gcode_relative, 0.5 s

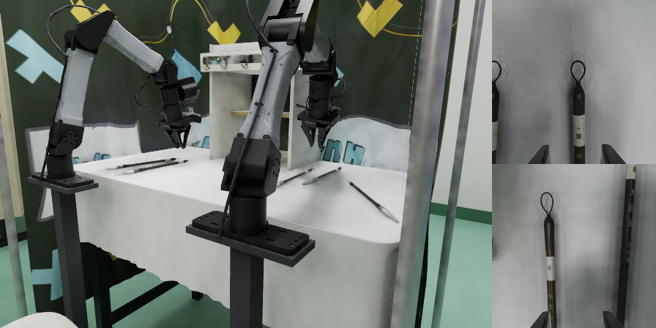R 479 -216 99, 30 13 -95, 3 -99 -13, 25. L 375 236 66, 22 -2 -97, -2 -100 2, 25. Camera -443 -601 237, 81 55 -20, 57 -82 1

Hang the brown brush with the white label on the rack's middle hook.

T1 G91 G1 X9.2 Y6.7 Z-10.8 A0.4 B-0.2 C-0.1 S24.5
T2 G91 G1 X1.1 Y-1.8 Z-5.0 A-0.4 B0.5 C-0.2 S24.3
